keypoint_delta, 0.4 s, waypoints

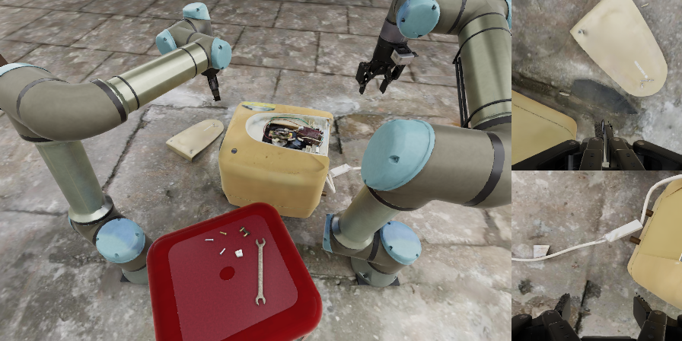R 387 489 717, 0 100 -1, -99 0 -15, 70. L -160 599 840, 8 100 1, -23 1 97, 5. Camera 888, -1 79 61, 100 1 0

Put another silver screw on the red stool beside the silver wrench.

R500500500495500499504500501 L529419447484502493480502501
